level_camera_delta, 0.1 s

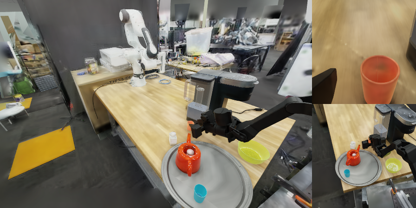R 205 457 560, -52 35 78, 83 0 56, 64. Camera 528, -2 50 87, 100 4 0

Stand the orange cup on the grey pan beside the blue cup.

R490519518500501500499
